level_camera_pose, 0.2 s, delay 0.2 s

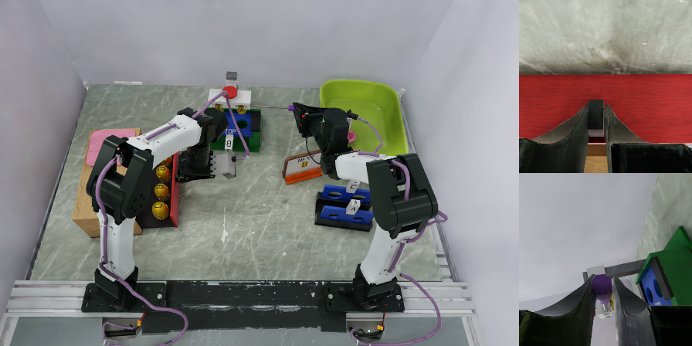R 141 769 679, -20 22 96, -1 98 -22, 16. L -188 880 498, -16 99 -2, 8 -1 -100, 14. Camera 946, 3 86 51, 100 -4 0
R535692420480522596499598478016 L453720375484599498508499400014

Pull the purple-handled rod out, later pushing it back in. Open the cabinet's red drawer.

R535692420480522596499598478009 L454718374487599498508499400045
